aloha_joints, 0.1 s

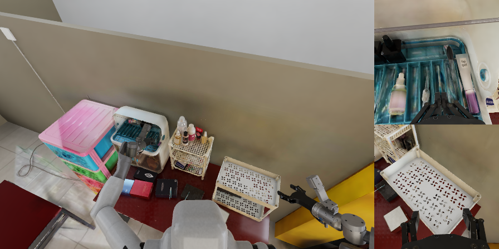R joints -67 46 105 -121 49 58 71, 263 -428 481, 74 33 -58, 41 -91 0, 72. L joints -59 46 44 -74 -60 50 -7, 674 290 318, 76 -27 -59, -34 -94 0, 2. Camera -63 48 1273, 68 0 -73, 2 -100 1
[-1.029, 0.807, 0.772, -1.284, -1.044, 0.872, -0.115, 0.03, -1.169, 0.798, 1.834, -2.119, 0.852, 1.011, 1.234, 1.00]

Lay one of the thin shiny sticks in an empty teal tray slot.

[-1.029, 0.807, 0.771, -1.284, -1.043, 0.871, -0.116, 0.24, -1.169, 0.798, 1.834, -2.119, 0.852, 1.011, 1.234, 1.00]
